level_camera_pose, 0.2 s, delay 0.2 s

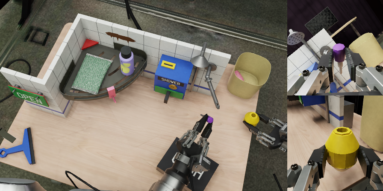R 350 934 358, -68 26 69, 72 1 70, 45. L 181 798 304, 51 -12 85, 74 57 -36, 18. Camera 994, 0 90 43, 100 0 0
R588734340432526569572501570045 L545700326551488585574557464018

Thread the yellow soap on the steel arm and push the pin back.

R579714320445562555576510565000 L545700326551488585574557464000
